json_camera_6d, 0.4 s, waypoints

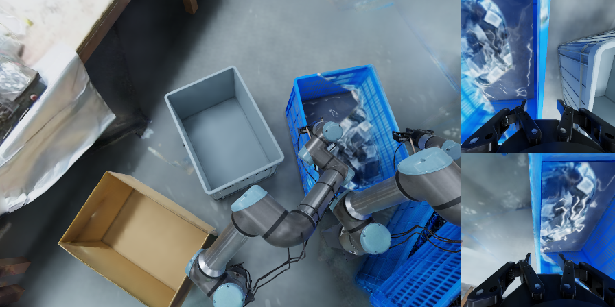R 827 -106 1334, -5 -32 95, -98 18 1, 65. L 389 -129 1369, -3 -15 99, -98 18 0, 73. Camera 1728, -6 -27 -96
{"right": {"position": [0.827, -0.106, 1.334], "rotation": [0.174, 0.929, 0.326, -0.983, 0.181, 0.008], "gripper": 0.065}, "left": {"position": [0.389, -0.129, 1.369], "rotation": [0.175, 0.973, 0.152, -0.984, 0.177, -0.004], "gripper": 0.073}}

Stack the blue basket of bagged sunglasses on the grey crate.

{"right": {"position": [0.832, -0.114, 1.400], "rotation": [0.175, 0.929, 0.326, -0.983, 0.183, 0.005], "gripper": 0.035}, "left": {"position": [0.395, -0.139, 1.434], "rotation": [0.178, 0.972, 0.154, -0.984, 0.180, 0.002], "gripper": 0.035}}
